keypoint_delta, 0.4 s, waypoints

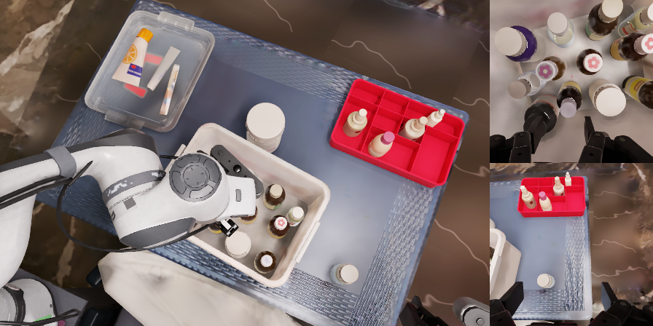R 307 719 -52, 18 88 44, 91 2 -42, 88. L -72 922 135, -1 100 0, 71 1 -70, 51. Camera 1113, 0 97 26, 100 0 0

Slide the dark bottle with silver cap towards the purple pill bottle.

L503561500505498495500500502
